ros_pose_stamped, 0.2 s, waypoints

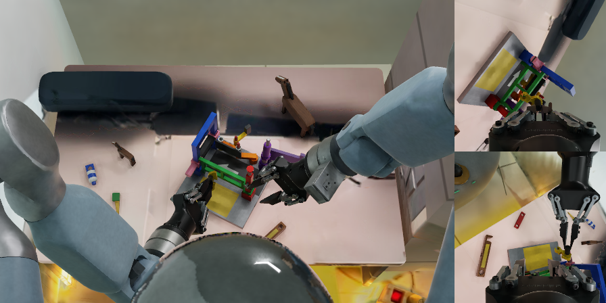R 409 -97 164, 12 55 -83, 64 60 49, 37. L 454 -6 137, 77 -43 -47, 62 30 73, 10. Camera 5 8 1215, 43 -5 -90, -11 -99 0
right_pose: {position: {x: 0.4094, y: -0.0974, z: 0.1644}, orientation: {x: -0.343, y: -0.892, z: -0.289, w: 0.045}}
right_gripper: {position: 0.0367}
left_pose: {position: {x: 0.4542, y: -0.0057, z: 0.1371}, orientation: {x: 0.580, y: 0.633, z: 0.118, w: 0.499}}
left_gripper: {position: 0.0104}

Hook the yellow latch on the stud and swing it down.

right_pose: {position: {x: 0.4088, y: -0.0971, z: 0.1640}, orientation: {x: -0.340, y: -0.893, z: -0.291, w: 0.043}}
right_gripper: {position: 0.0377}
left_pose: {position: {x: 0.4173, y: -0.0403, z: 0.1355}, orientation: {x: 0.677, y: 0.473, z: 0.098, w: 0.556}}
left_gripper: {position: 0.0000}
